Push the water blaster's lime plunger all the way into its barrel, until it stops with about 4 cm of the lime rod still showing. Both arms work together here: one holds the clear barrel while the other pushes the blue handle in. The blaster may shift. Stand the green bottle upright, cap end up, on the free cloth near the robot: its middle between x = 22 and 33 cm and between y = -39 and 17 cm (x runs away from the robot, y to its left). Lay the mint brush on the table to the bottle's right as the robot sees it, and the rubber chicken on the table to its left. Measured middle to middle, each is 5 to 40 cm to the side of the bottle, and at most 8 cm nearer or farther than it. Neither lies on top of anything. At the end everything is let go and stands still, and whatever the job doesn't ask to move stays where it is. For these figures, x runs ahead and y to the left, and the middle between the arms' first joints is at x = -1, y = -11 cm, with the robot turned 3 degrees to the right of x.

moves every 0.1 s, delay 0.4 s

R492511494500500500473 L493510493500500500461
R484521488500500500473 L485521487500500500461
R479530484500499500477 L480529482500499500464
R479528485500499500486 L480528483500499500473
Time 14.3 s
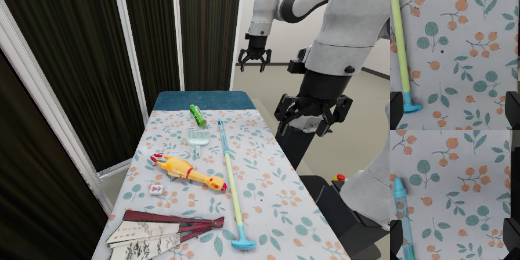C536 R571565459500600499600500494085e688480453 L568567333501600500600499494085e684481328

R481524487500500500494 L482523484500500500482
R481524486 L482524483500500500491
R479526485 L481525483
R479526485500499500500 L481525484500499500500
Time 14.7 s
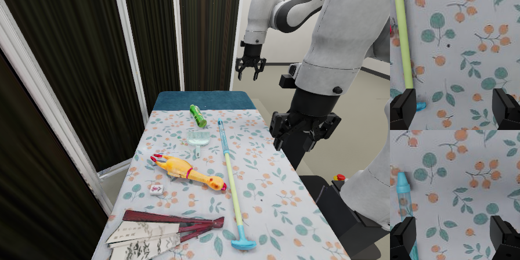C536 R564575454500600499600500495058e679477454 L562576327501600500600499495055e676478329

R480526485 L481524484
R480525486 L481524483
R480525486500499500500 L481525483500499501500
R480525486 L481525484
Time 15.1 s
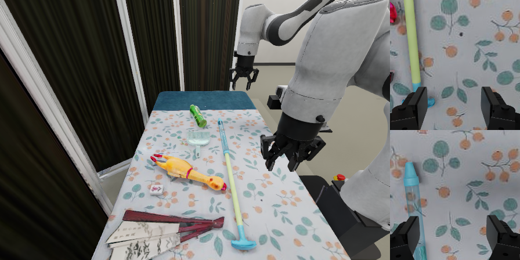C536 R557586448500600500600500496058e666474453 L555587320501600500600499496046e663475328

R480526485 L481525484
R480526486500499500500 L481525484500499500500
R480527487 L481526484
R481527488 L483527486
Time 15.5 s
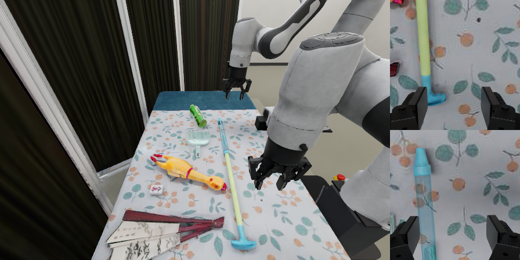C536 R549596442500600499600500497058e651474453 L547597313500600500600500497046e648474327

R485527490501499500500 L486527489
R490524492 L489524492
R493519495 L492519495500499500500
R495510498 L496510497
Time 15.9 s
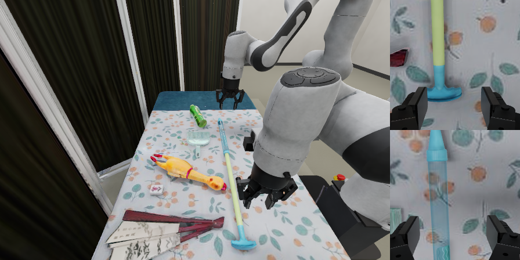C536 R541608437500600499600500498058e636476452 L540608307500600500600500498046e634475326

R497508498 L497508498
R498509499 L498509498
R498512499 L498512498
R498511499 L498511499
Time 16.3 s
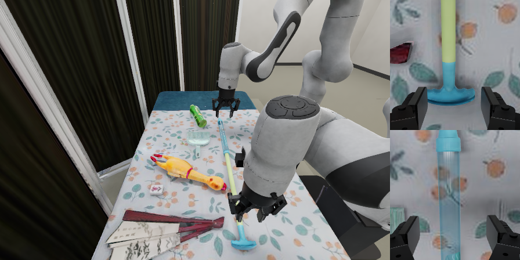C536 R538616434500600500600500499058e627479451 L537616305500600500600500499046e624478326

R498508499 L498507499
R498507499 L498506499
R498508499 L498508499
R498508499 L497508499
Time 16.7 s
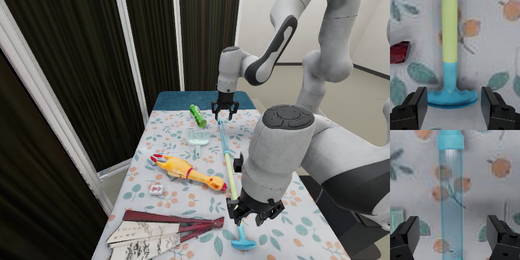C536 R538619434500600500600500499058e624480451 L537620304500600499600500499046e621479325

R499505500 L498505500
R499502500 L498501500
L499500501
hold
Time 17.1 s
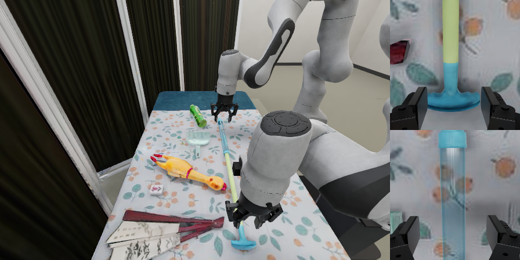C536 R537622433500600500600500499058e622481451 L537622303500600499600500499046e619480325

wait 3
R500511501 L499511500
R501519501 L499519500
R501522501 L497523499
R500511501 L497512500
R500506501 L498506500
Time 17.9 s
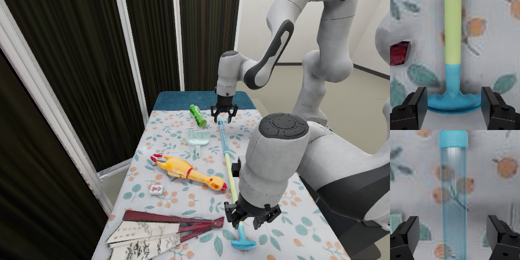C536 R537623434500600500600500499058e620482451 L536623304500600500600500499046e616481325

R500507500 L500507500
R500511499 L500510500
R499509500 L499510500
R499507500 L499507500
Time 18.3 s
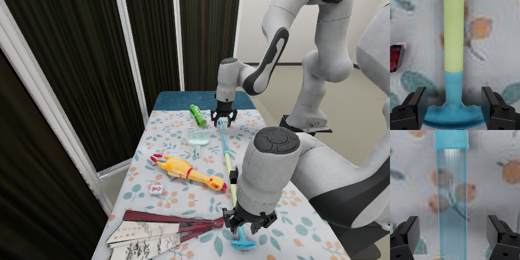C536 R537630434500600500600500499058e615484451 L536630304500600500600500499046e611484325

R500506500 L499507499
R500508499 L499508499
R499506500 L498506500
R499502501 L498503500
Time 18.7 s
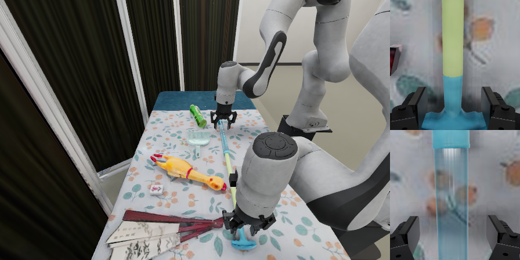C536 R538633434500600500600500499058e612486451 L536634304500600500600500499046e609485325

hold
hold
hold
hold
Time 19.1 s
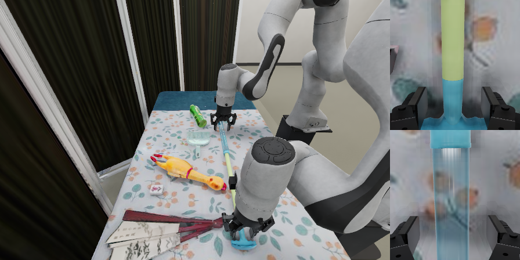C536 R537636434500600500600500499058e611487451 L536636304500600500600500499046e607486324

R500500500500500500460 L500500500500501500460
R501500500500500500460 L500500500500501500460
R501500500500500500460 L500500500500500500460
R500500500500500500460 L500500500500500500466
R499499500500500500464 L500500500500500500475
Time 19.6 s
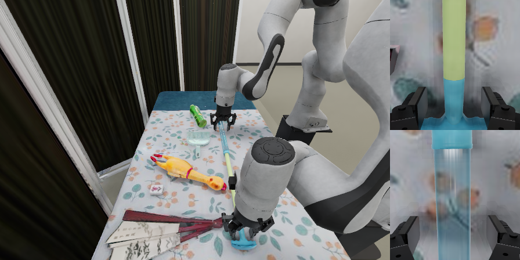C536 R537636434500600500600500499054e611487451 L536636303500600500600500499043e607486324

R500500500500500500472 L500500500500500500484
R500500500500500500473 L500500500500500500485
R500500500500500500473 L500500500500500500485
R500497500 L506497511500499500485
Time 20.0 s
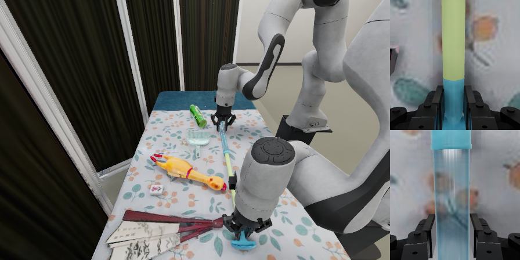C536 R538636434500600500600500499028e611487451 L536636303500600500600500499015e607486324

R500494500500498500490 L511494523500498500490
R500495500 L514494533500497500490
R500498499500498500490 L513496533500497500490
R500501499500498500490 L510500530
R499501500499498500490 L509500531500497500490
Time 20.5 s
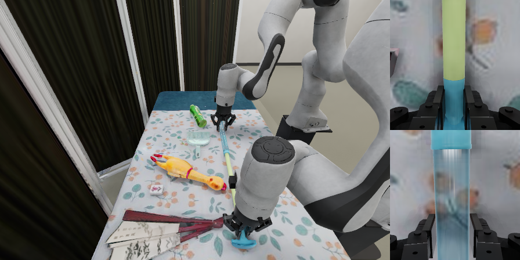C536 R537635434500600500600500500027e611486451 L537635307500600500600500500015e608485326

R499500500499498500490 L508499533
L507498533500498500490
R500500498500498500490 L506499532499498500490
L505499532
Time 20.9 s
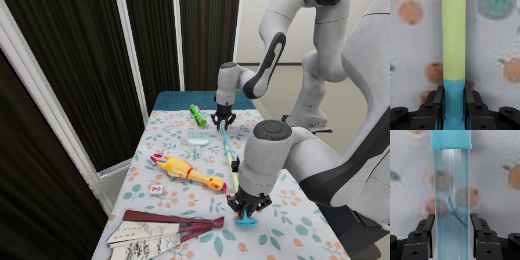C536 R538634434500600500600500504027e612486451 L541635321500600500600499503015e612483330

L504499533500498500490
R499500500500499500490 L504499533
L503499532
R499500500500499500490 L502499533500499500490
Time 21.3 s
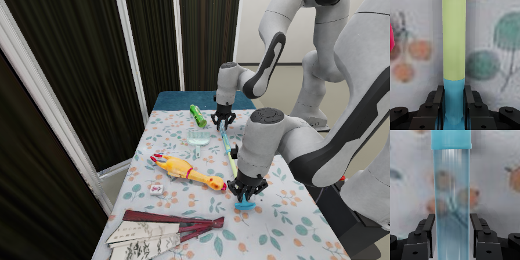C536 R538634434500600500600500506027e612486451 L543634335501600500600500506015e613482334

L501500533
L502501533499499500490
R499500500500499500490 L501501532
L501501529
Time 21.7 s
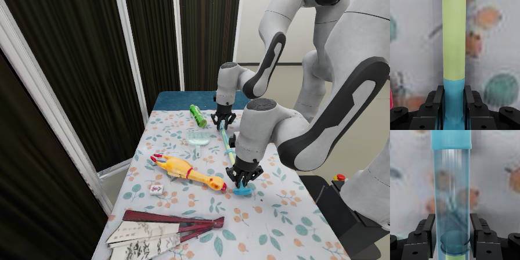C536 R538634434500600500600500507027e612486451 L544634348500600500600500507015e614482338

L501501518
R500501500 L501502514
L501502513
L501502515
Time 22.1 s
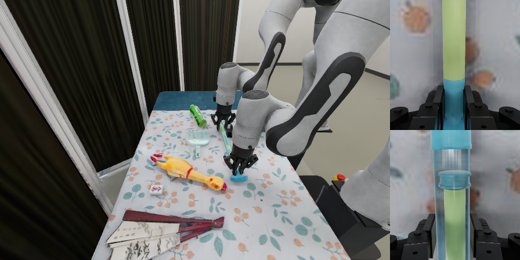C536 R538634434500600500600500508027e612486451 L543634362499600500600501508015e613483342

L501501509
R500501500 L502502505
R500502500 L501502505
R500502500 L501502508
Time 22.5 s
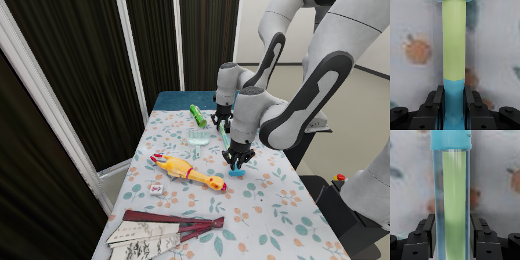C536 R537634434500600500600500508027e612486451 L543634368499600500600501508015e612484345

L501502507
R501501500 L501501506
R501502498 L501502508
R501502498 L501502510
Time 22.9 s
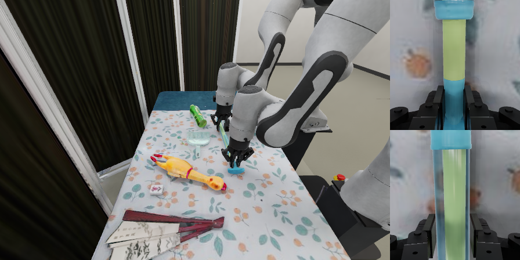C536 R537635434500600500600500508027e612486451 L543635370500600500600500508015e612485346

R500502497 L501501509
R501502496 L501501507
R501502495 L501501507
R501501495 L501501507
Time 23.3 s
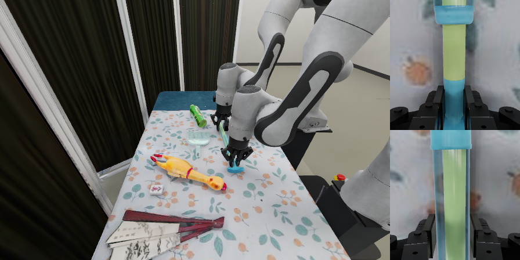C536 R537635435500600500600500508027e611486451 L542635371500600499600500508015e611485346

R501501495 L501501507
R501501495 L501501507
R501501495 L501501507
R501501495 L501500507
R501501495 L501500507
R501501495 L501500507
R501501495 L501500507
R501501495 L501500507
R501501495 L501500507
R501501495499499500540 L501500507501500500540
R501501495499499500540 L501500507501500500540
R501501495499500500540 L501500507500500500540
R502502502500500499540 L500501500500500500540
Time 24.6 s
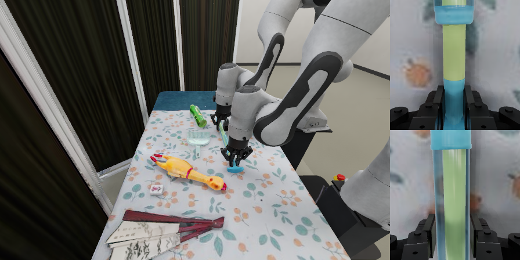C536 R537635435500600500600500508027e611486451 L542635371500600499600500508015e611485347

R501501504501500500540 L499500497500500500533
R501500501500499500532 L500500499500500500525
R501500499500500500524 L501500502500500500517
R501500500500500500516 L501500502500500500508
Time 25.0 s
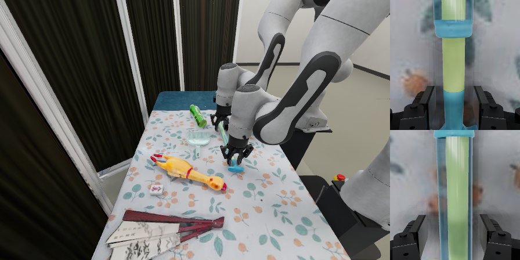C536 R537635434500600500600500508053e611487451 L543636373500600500600500508041e611485347

R500500501500500500507
hold
hold
hold
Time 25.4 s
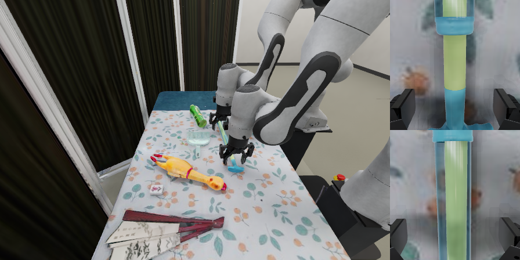C536 R537635434500600500600500509085e611487451 L543636373500600500600500508066e611485347

hold
R500485500 L500487500
R500471500 L500474500
R498461504498499499500 L498465498500496499500
R496465507496498498500 L496468496499491499500
R488476516495498498500 L489476493499488500500
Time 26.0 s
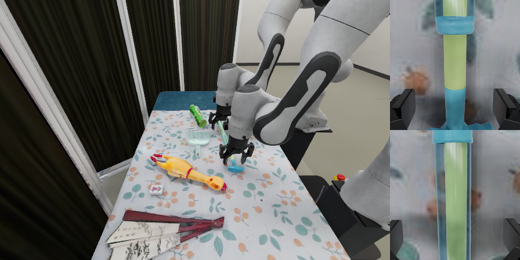C536 R537634434500600500600500509085e613485452 L542635373500600500600500508066e613484346

R483481520494497498500 L484478493500486500500
R480489523493496498500 L478482490500485500500
R479494524493496498500 L476486489500484499500
R477498524493497498500 L475493489500483499500
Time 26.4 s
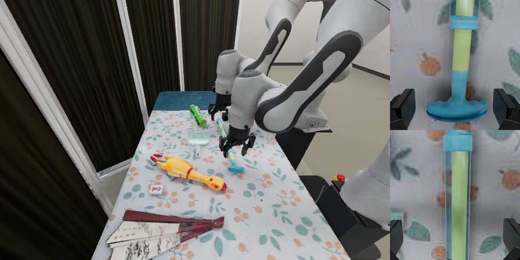C536 R535620438501600496599500511085e621481454 L540621372500600500598500520066e620480343

R477498524492496498500 L475496490500483499500
R477496525491496498500 L474496490500483500500
R478497526492496498500 L475495490499483500500
R477497525492496498500 L475495490500483500500
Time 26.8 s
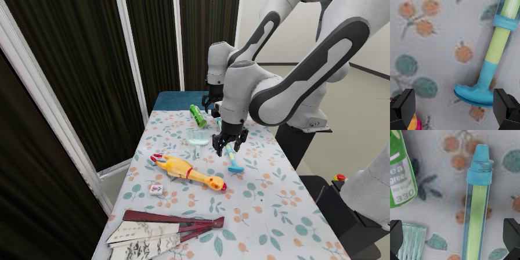C536 R526616448503599487599499516085e618483458 L531615367500600500590500543066e619480341

R477497524492496498500 L475496490500483499500
R477497525492496498500 L474496489500483499500
R477497525492496498500 L474495489500484500500
R486498513495498499500 L485497495500491500500
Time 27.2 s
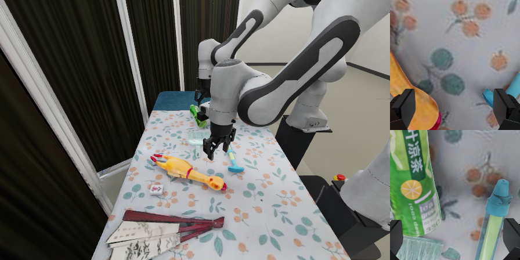C536 R517614459507597477597499522085e611487464 L521613363500600500577500564066e614483342

R487498511496498499500 L487500495500492499500
R489499511497498499500 L486501495500490499500
R485499515496498499500 L481500492500491500500
R490501512497499499500 L489500496500495500500
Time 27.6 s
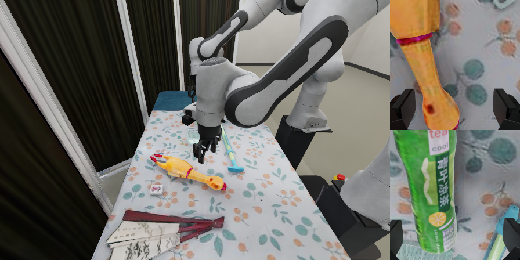C536 R509613469510594467596499527085e605493470 L511612358500600500562500579066e609485343

R493504504498499499500 L493503498500496500500
R494505501 L494506498500495500500
R493507504498499500500 L492507497500495500500
R495506506 L493505498500496500500
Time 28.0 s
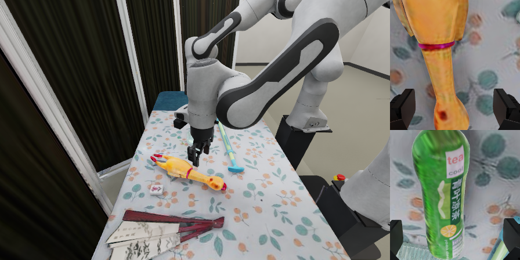C536 R505613475511593464596500529085e601497474 L506612356500600500552500585066e606488343

R495505504498499499500 L494504499
R495504502 L495504498500497500500
R494505502498499499500 L494505498500496500500
R496504503 L495503498
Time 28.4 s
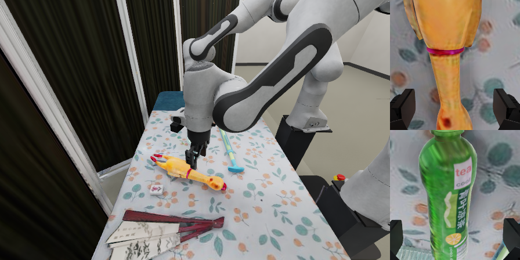C536 R503615476512592463595500530085e598500475 L503614355500600500547500588066e604489344

R498502502 L497502500
hold
hold
hold
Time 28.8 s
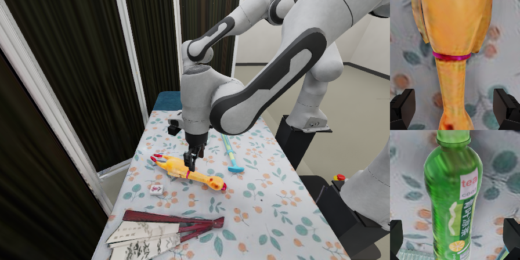C536 R501617477513591461595500531085e597503477 L502616354500600500543500590066e602490344

hold
R501511496499501500500 L497511501
R502522492499503500500 L494522501
R503528490 L494528501
R502522491 L496523502
R501513493500501500500 L498514501
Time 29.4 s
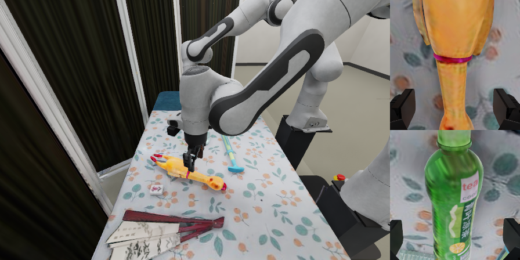C536 R501617477513591460595500531085e596504477 L501617354500600500543500590066e600492345

R500507497 L499507501
R501508497 L499507500
R500508497 L499508501
R500508496 L499509500
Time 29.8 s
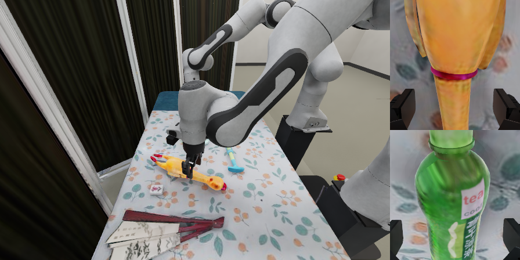C536 R502627473512591460596500529085e594506477 L500627355500600500543500590066e596496346

R500508496 L499509501
R501507497 L500506501
R501507497 L500506501
R500508497 L500507500
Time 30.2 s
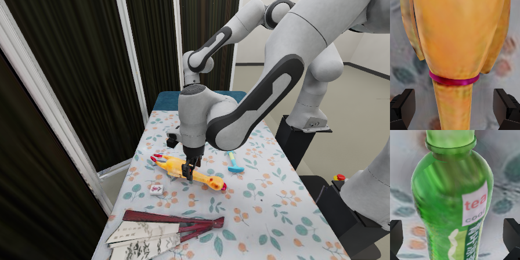C536 R503630472513591460596499528085e593507477 L500630354500600500543500590066e594498347

R500504498 L499505500
R500501499 L499502501
R500500500
hold
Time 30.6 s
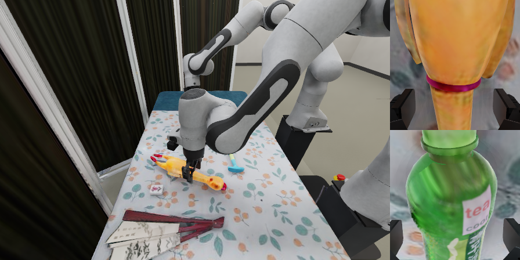C536 R503633471513591460596499528085e592508477 L500633355500600500543500590066e593499347

hold
hold
hold
hold
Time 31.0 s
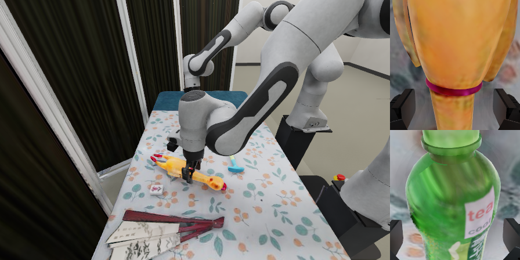C536 R503633471512591460596500528085e592508477 L500633355500600500543500590066e593499347

R500499500500500500460 L500500500500501500460
R500499500500500500460 L500499500500501500460
R500499500500500500460 L500499500500500500460
R500500500500500500460 L500499500500500500460
R500500500500500500460 L500499500500500500460
R500500499500500500460 L500500500500500500464
R501486498500500500460 L503487499500500500468
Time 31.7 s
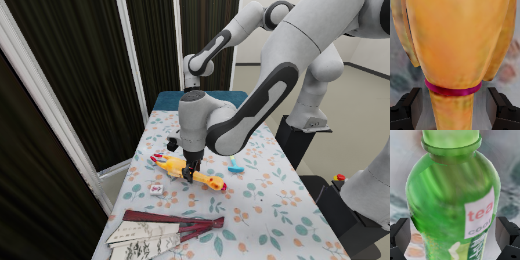C536 R503633471512591460596500528063e592508477 L500633355500600500544500590045e593499347

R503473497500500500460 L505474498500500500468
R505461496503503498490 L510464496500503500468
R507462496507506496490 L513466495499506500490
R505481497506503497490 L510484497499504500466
